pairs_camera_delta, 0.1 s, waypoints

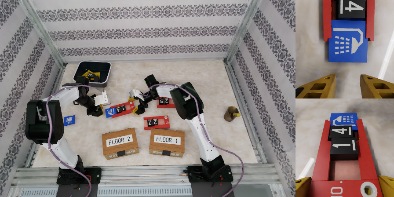R -93 45 1032, -85 47 24, -29 -79 54, 70. L -257 67 980, 39 43 82, 30 78 -55, 24. Camera 893, -3 -56 -83

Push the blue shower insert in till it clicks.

R: position x=+0 y=+0 z=+0 rotation rx=-0.1 ry=-0.3 rz=+0.1 grip=-11 | L: position x=-4 y=+5 z=+4 rotation rx=+0.0 ry=-0.1 rz=-0.2 grip=-1
